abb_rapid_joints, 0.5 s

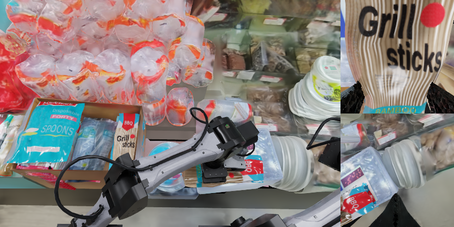R joints -59 79 92 -82 -21 -29, 198 -436 1013, 49 -10 -87, -41 -90 -12, 0. L joints -62 128 123 -86 2 23, 195 -148 860, -4 1 -100, -100 -8 3, 71. Camera -8 -20 1587, 48 -1 -88, 1 -100 1
T_ROB_R: MoveAbsJ [-59.1,78.6,91.5,-81.6,-21.4,-29.4], vmax, fine, tool0;
T_ROB_R: g_MoveTo 0.0;
T_ROB_L: MoveAbsJ [-62.2,127.9,122.5,-85.8,1.8,22.5], vmax, fine, tool0;
T_ROB_L: g_MoveTo 70.8;

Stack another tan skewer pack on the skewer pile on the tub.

T_ROB_L: MoveAbsJ [-62.2,127.9,122.5,-85.8,2.2,22.5], vmax, fine, tool0;
T_ROB_L: g_MoveTo 94.0;
